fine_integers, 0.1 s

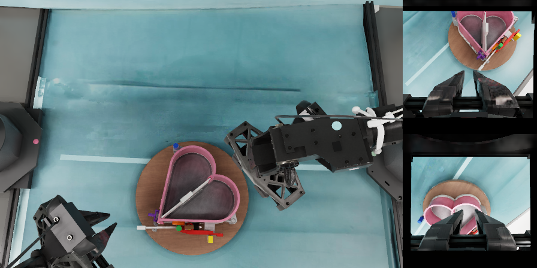R -71 -87 158, 0 0 -100, -78 -62 0, 21. L -163 174 156, 46 -53 -71, -74 -67 1, 16. Camera -184 37 815, 27 -3 -96, 2 -100 4
-7074,-8683,15843,28259,-13658,-62,2135,-16349,17438,15602,24155,-10722,9836,1577

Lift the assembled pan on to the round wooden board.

-7074,-8680,15845,28272,-13656,-74,2124,-16495,17591,15497,24015,-10962,9981,1690
